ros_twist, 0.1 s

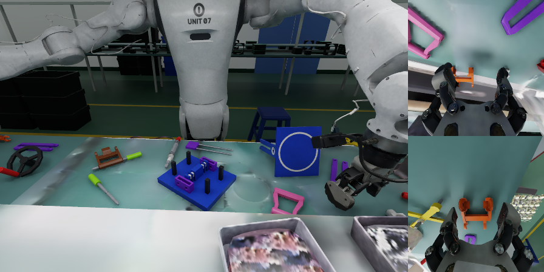R 209 -821 31, 2 -23 -97, -99 -11 0, 94. L 524 358 56, -6 -2 -100, -27 96 0, 93. Camera 844 18 394, -87 0 -49, 0 100 0

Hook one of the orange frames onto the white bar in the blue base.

right_twist: {linear: {x: 0.001, y: -0.008, z: -0.038}, angular: {x: 0.00, y: 0.00, z: 0.00}}
right_gripper: {position: 0.092}
left_twist: {linear: {x: 0.000, y: 0.000, z: 0.000}, angular: {x: 0.00, y: 0.00, z: 0.00}}
left_gripper: {position: 0.092}
